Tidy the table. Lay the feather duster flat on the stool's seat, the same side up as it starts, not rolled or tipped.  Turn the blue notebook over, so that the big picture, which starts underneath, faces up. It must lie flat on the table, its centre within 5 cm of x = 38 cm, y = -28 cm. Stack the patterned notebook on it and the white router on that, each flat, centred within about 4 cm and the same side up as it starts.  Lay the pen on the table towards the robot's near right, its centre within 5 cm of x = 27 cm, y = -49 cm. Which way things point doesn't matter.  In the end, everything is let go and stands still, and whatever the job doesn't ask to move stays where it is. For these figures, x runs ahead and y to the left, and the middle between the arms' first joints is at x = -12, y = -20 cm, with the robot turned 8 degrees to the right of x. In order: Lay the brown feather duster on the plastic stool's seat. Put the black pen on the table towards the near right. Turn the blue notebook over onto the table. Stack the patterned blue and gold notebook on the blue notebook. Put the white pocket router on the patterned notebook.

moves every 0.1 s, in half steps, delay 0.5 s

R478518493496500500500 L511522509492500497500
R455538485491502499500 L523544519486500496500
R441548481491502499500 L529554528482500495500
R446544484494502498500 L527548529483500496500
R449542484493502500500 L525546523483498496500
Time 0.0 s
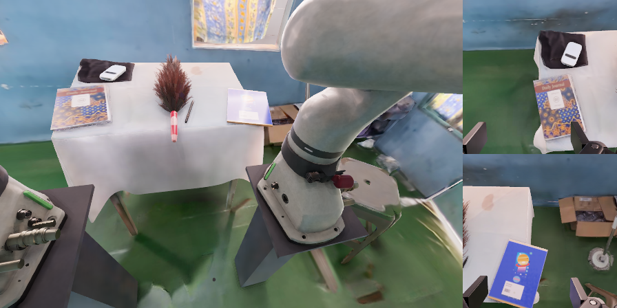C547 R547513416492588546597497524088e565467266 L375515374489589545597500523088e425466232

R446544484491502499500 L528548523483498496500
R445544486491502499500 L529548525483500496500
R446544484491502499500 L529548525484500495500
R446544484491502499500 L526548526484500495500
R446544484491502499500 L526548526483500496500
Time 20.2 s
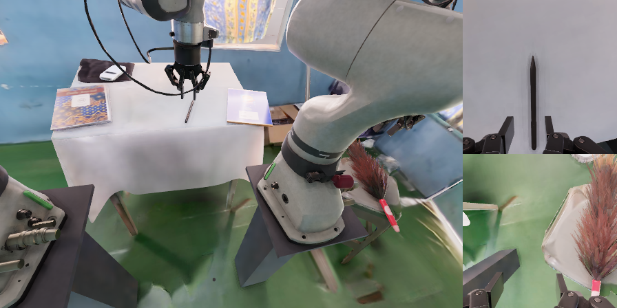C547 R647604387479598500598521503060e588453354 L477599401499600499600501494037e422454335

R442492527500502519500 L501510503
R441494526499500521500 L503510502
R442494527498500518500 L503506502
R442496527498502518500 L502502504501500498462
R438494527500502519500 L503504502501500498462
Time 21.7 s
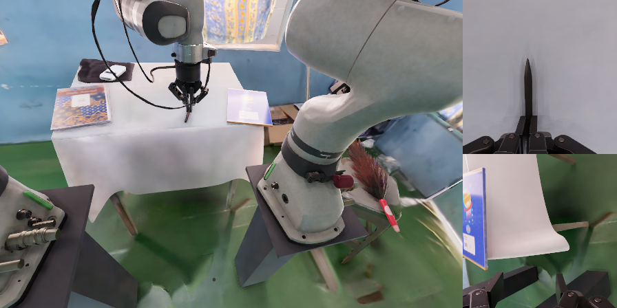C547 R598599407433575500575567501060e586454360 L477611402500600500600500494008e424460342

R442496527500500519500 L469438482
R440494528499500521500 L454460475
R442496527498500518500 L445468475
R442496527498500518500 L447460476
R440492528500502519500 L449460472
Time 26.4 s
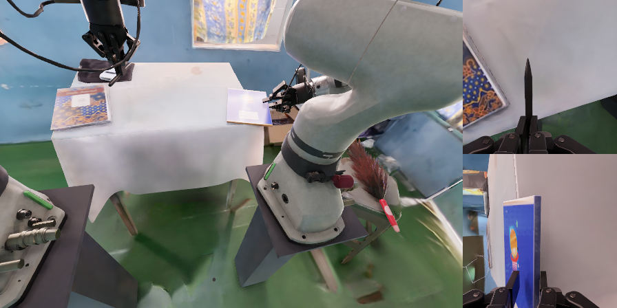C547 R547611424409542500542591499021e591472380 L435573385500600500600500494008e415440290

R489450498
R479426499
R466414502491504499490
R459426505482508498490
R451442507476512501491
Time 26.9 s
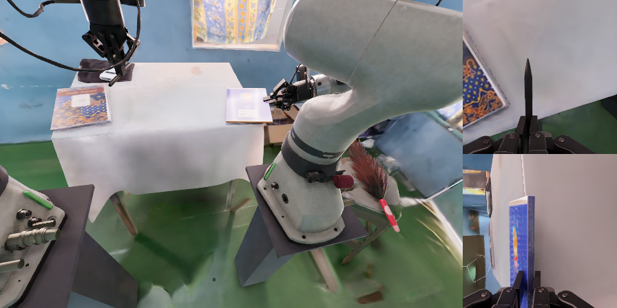C547 R547607424409542500542591499013e589469378 L435573385500600500600500494008e415440290

R448446507473514502491
R447444509471514501491
R445442508469514500491
R447442509469514500491
R448444507469514500491
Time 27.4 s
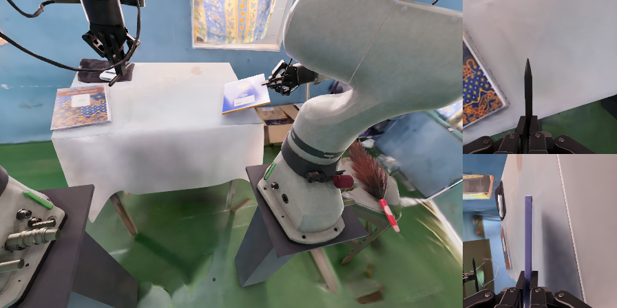C547 R540590425409542500542590490008e580458370 L435573385500600500600500494008e415440290

R447444509469514500491
R445444508471514501491
R467466503483508501491
R491490499
R506504499
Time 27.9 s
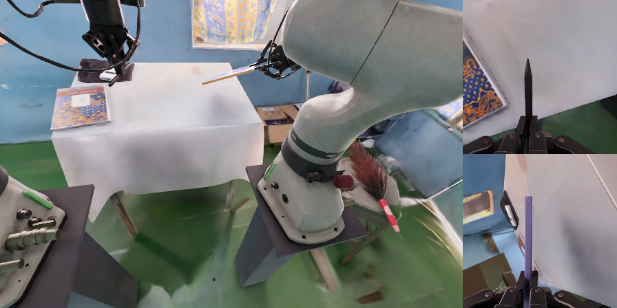C547 R526576427409542501539583461008e570450362 L435573385500600500600500494008e415440290

hold
hold
hold
hold
hold
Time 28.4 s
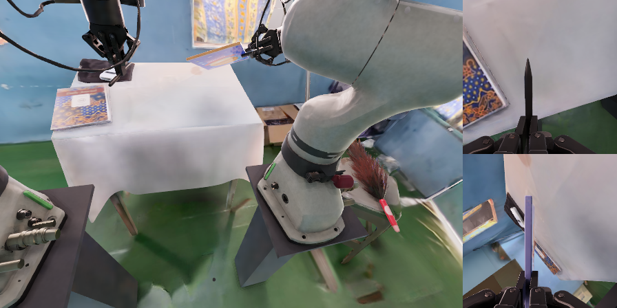C547 R518568429409542501535576445008e563445356 L435573385500600500600500494008e415440290

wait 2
R500500500457520501491
R500500500419538501491
R499500502443526500491
R498498503441528500491
R499500502417540499491
R501500503443528500491
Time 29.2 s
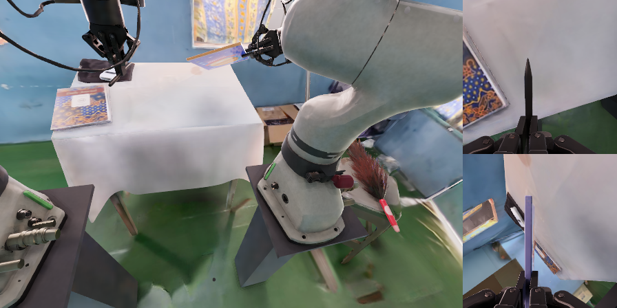C547 R518568428409542500533572439008e564446356 L435573385500600500600500494008e415440290

R499500502441528500491
R499500502416540501491
R501502503441528500491
R498500503441528500491
R499500502419538501491
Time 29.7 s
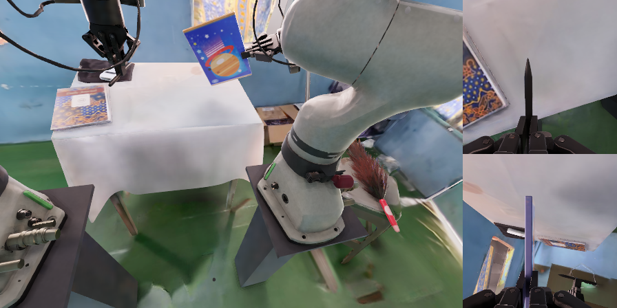C547 R519568428409542500509521403008e563446356 L435573385500600500600500494008e415440290

R501500503443526500491
R472510503471512498491
R444526502473508497491
R441528503478506498491
R446528506478508498491
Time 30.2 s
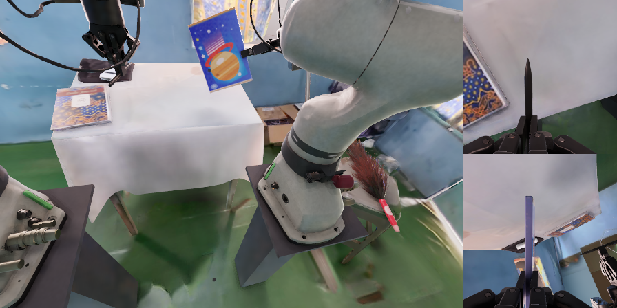C547 R518568428409542500480457412008e562445356 L435573385500600500600500494008e415440290

R450524508475510498491
R447524504478506498491
R442526506478506498491
R445524508475510498491
R449526505478508498491
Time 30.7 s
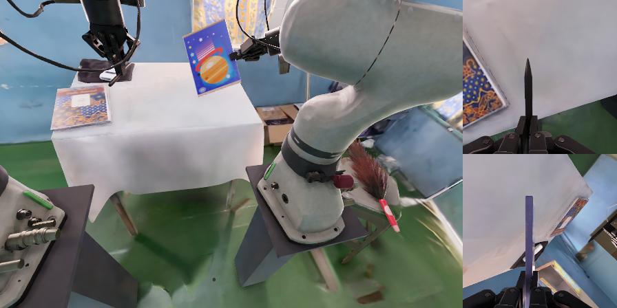C547 R509572428410543497470432433008e560446359 L435573385500600500600500494008e415440290

R445528505478506498491
R442526508475508498491
R449524505478508498491
R445528505478508498491
R443524504473510497491
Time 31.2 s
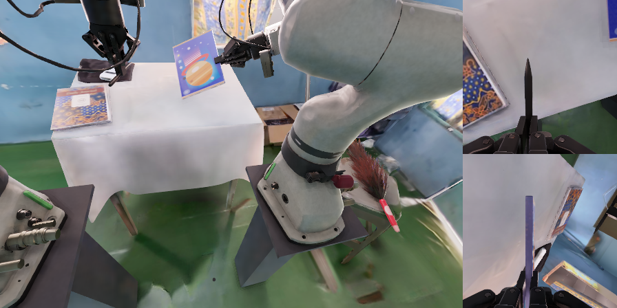C547 R495578428410543494465420452008e558449364 L435573385500600500600500494008e415440290

R449526505478506498491
R445528505478506498491
R444526507475510498491
R447526504479506499491
R469524504491502499491
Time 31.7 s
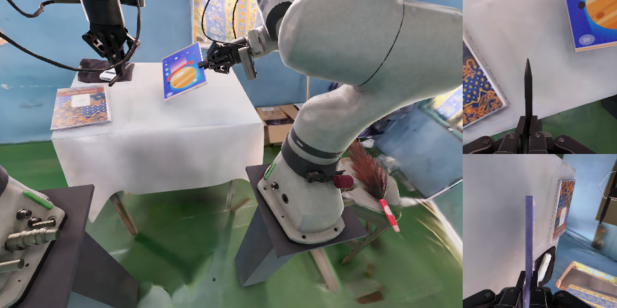C547 R482583429410543490461412473008e555453372 L435573385500600500600500494008e415440290

R493518507
R501522503
R491524499
R492520502501502498514
R496516502501502498511
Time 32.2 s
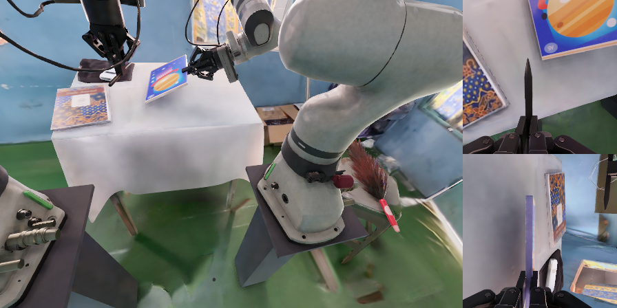C547 R468590429411542486458409493008e551459380 L435573385500600500600500494008e415440290

R501524503502500489526
R503536502504500479517
R502540501505500470514
R502534501504500472507
R507534500504500472500
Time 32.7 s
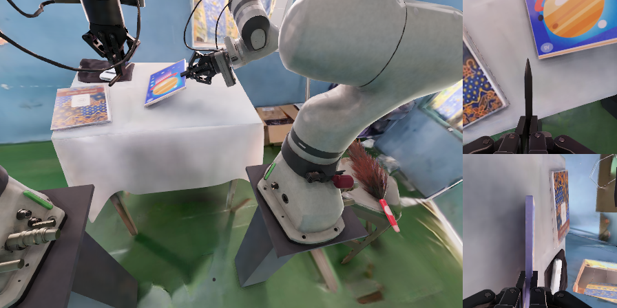C547 R467594429410542486458409494013e550462383 L435573385500600500600500494008e415440290

R510538499503500473500
R507528500502500482500
R506516499
R522508507
R532506506
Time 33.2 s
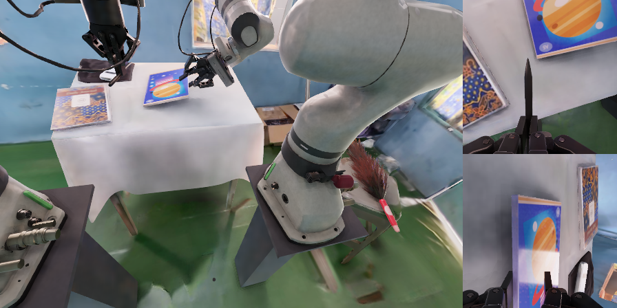C547 R467601430421560488441420491034e546461381 L435573385500600500600500494008e415440290

R533504504
R532502502
R538474503
R547446504
R549426505
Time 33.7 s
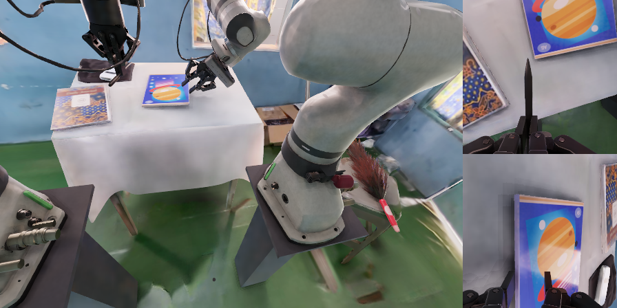C547 R470606430427567489433426490034e543461381 L435573385500600500600500494008e415440290

R547430501
R544438502
R547436504
R531460500
R509490496
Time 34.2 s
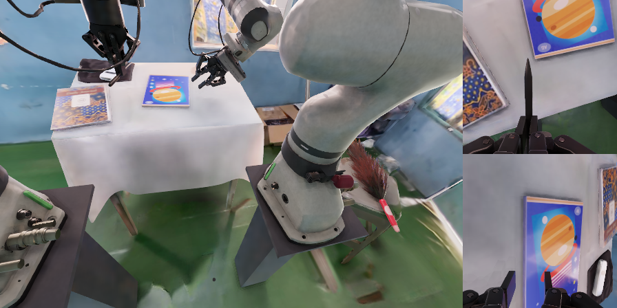C547 R480599432427567489434426490035e547456376 L435573385500600500600500494008e415440290

R496514495
R499510502
R500500504
hold
hold
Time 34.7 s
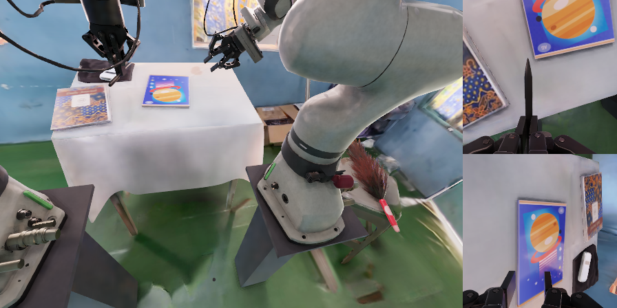C547 R490584433427567489434426490035e550448363 L435573385500600500600500494008e415440290

hold
R524490511500498500500 L526508514
R546478520500494500500 L551518528
R561468527499492502500 L568526539
R558468525499494502500 L561526539
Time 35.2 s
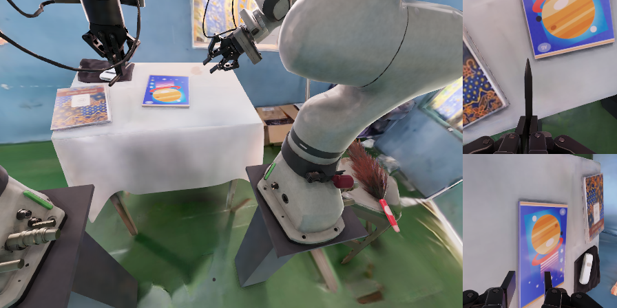C547 R489585433427567489434426490035e550449364 L435573385500600500600500494008e415440291

R553474522498494499500 L557522537
R553472522498494499500 L560522536
R556470524498492499500 L563524535
R557472522498492499500 L559524538
R554474523498494499500 L560522536
R553474524497494501500 L562524537
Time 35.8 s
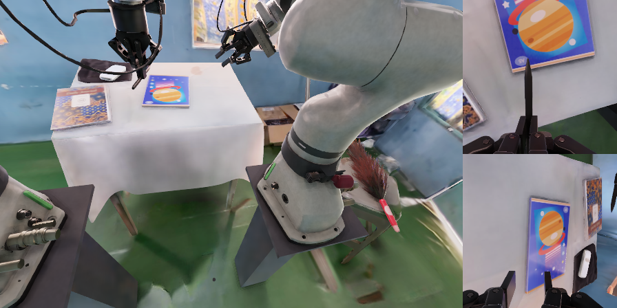C547 R501579438427567486435426487035e553448363 L447578391500600500600500494008e416441303

R556474524497492501500 L562524537
R556474524498492499500 L560524536
R556474524498494499500 L557522537
R554472523498494499500 L558524535
R556474524498494499500 L557524537
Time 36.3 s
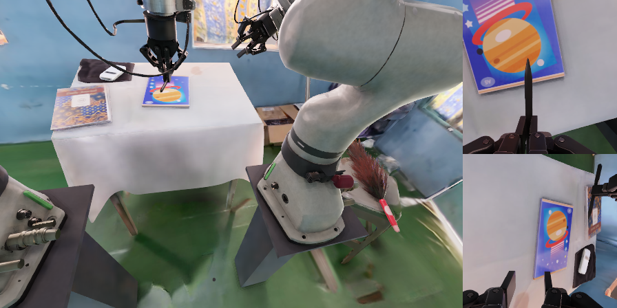C547 R515572444428567482435426483035e557449364 L463583400500600500600500494008e417445319

R558474525498492499500 L559526538
R556474524497492501500 L559524538
R558472525497492501500 L560524536
R558474525500494500500 L558524535
R556474524498494499500 L557524537
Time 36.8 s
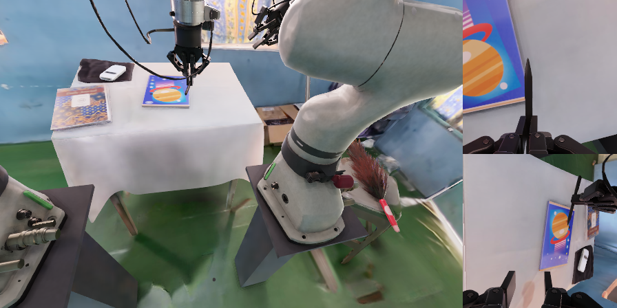C547 R529565451429567479436426480035e561451367 L479589408500600500600500494008e421453333

R555474521498492499500 L557526537
R559474523498492499500 L557530537
R559472526498494499500 L556532535
R554474523498494499500 L549532531
R534484514 L528520520
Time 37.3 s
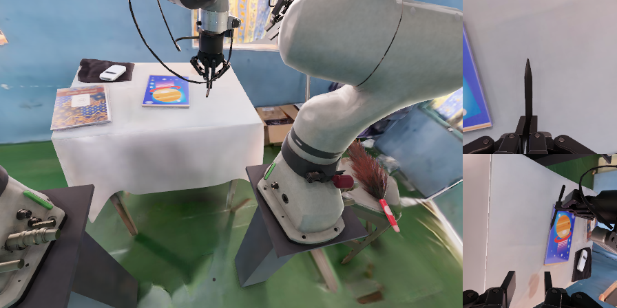C547 R543558457430567475437426476035e565454372 L495594416500600500600499494008e427463344

R511498505 L511524512
R499504497 L505530508
L509538508
L512532508
L507520507
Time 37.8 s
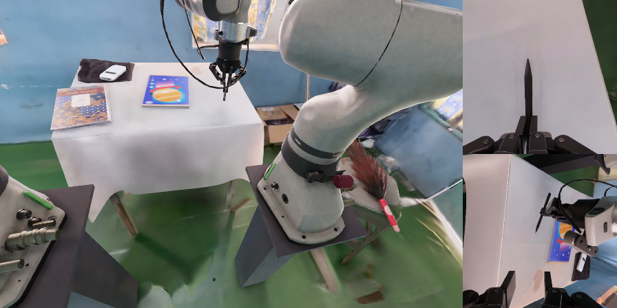C547 R557551463432567471439426473035e570459377 L509601424500600500600500494008e435475351

L503516507
L504520505
L504520505
L506520506
L504516505
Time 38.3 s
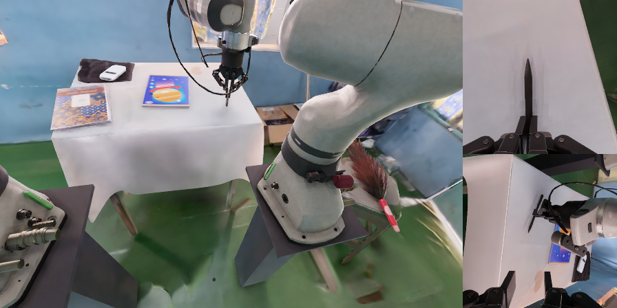C547 R557551463432567470439426473035e570460378 L511607425500600499600500494008e438480354

L502512504
L501506503
L498504503
L498504503
L499504502
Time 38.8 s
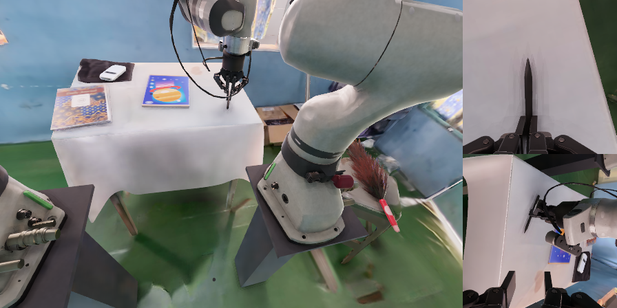C547 R557551463432567470438426473035e570460378 L512610426500600499600500495008e439482355

hold
L500502500500500500528
L500500500500500500528
L500496500500500500527
L500490500500500500518
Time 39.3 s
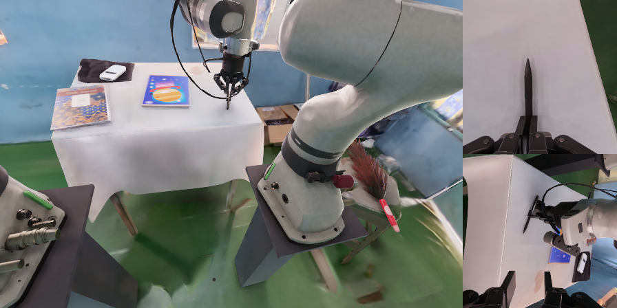C547 R557551463432567470438426473035e570460378 L512611426500600500600500494008e440483355

L494456498500500500540
L487422491500500500539
L462408481499500502537
L443422471497502501527
L437438469498502499517
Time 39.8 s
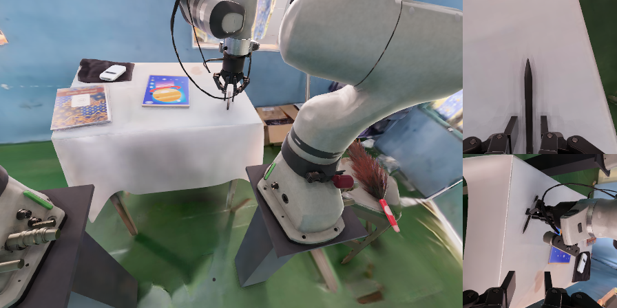C547 R557551463432567470438426473035e570460378 L512611426500600500600500495032e439482355

L438436470499500497508
L441428467
L441430467
L464460479
L489490488
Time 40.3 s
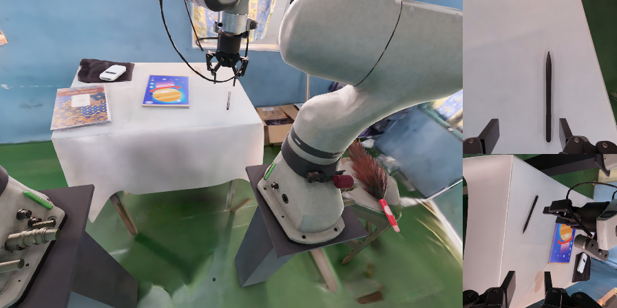C547 R557551463432567470438426473035e570460378 L505594424499600500600501494071e434470348

L507508493
L504504498
L497496501
L497498498
L497498498
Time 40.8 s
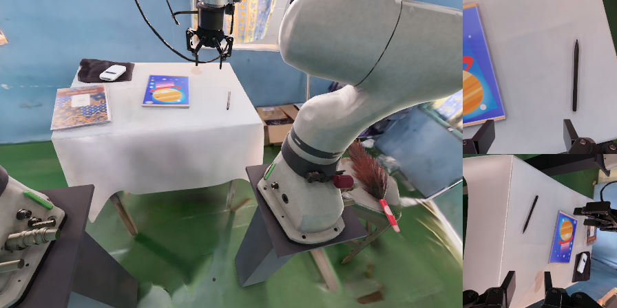C547 R557551463432567470438426473035e570460378 L492579419500600501600500495075e425457337

hold
hold
hold
hold
hold
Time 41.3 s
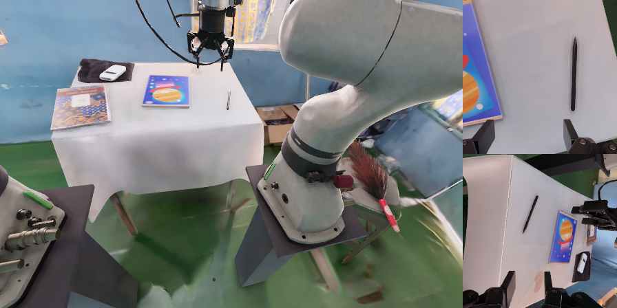C547 R557551463432567470438426473035e570460378 L493580418500600500600500495075e426457338

hold
L471500493500510500500
L442502487500520500500
L429500485500520500500
L435500487501520498500
L440502486500522500500
L438502486501522498500
L435502487501522498500
